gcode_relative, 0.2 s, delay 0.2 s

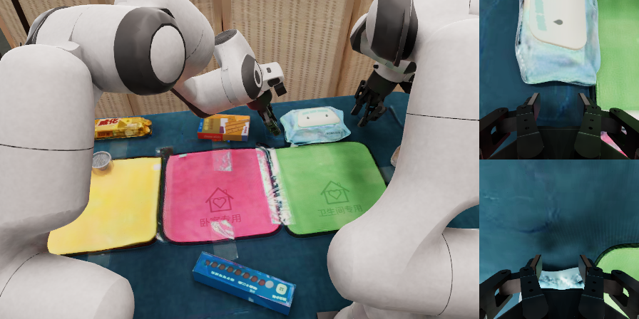R 610 -405 42, -3 29 -96, -100 -8 1, 47. L 592 -143 44, 4 -42 -91, -100 -8 0, 47. Camera -183 -1 771, 66 -3 -75, -7 -100 -2

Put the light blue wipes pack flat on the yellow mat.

T1 G91 G1 X-0.4 Y5.0 Z-8.8 A-0.1 B0.2 C0.1 S46.9
T2 G91 G1 X1.1 Y-4.3 Z-8.4 A-0.1 B0.1 C0.0 S46.3
